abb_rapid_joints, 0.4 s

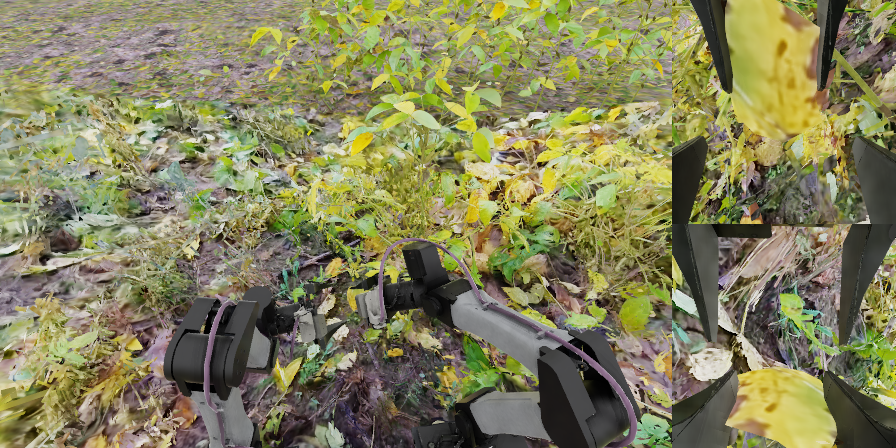R joints 18 68 38 -12 -48 -80, 274 -34 285, 26 86 -44, 74 12 67, 51. L joints -14 98 21 78 69 42, 285 6 263, 13 -99 1, -73 -10 -68, 86. Camera -197 80 987, 71 -10 -69, -14 -99 0
T_ROB_R: MoveAbsJ [18.0,67.6,38.4,-11.5,-47.6,-80.2], vmax, fine, tool0;
T_ROB_R: g_MoveTo 50.5;
T_ROB_L: MoveAbsJ [-14.1,98.4,21.5,77.8,68.9,41.8], vmax, fine, tool0;
T_ROB_L: g_MoveTo 86.0;

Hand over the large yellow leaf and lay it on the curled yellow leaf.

T_ROB_R: g_MoveTo 43.8;
T_ROB_L: MoveAbsJ [-18.1,101.0,24.4,76.2,63.4,42.7], vmax, fine, tool0;
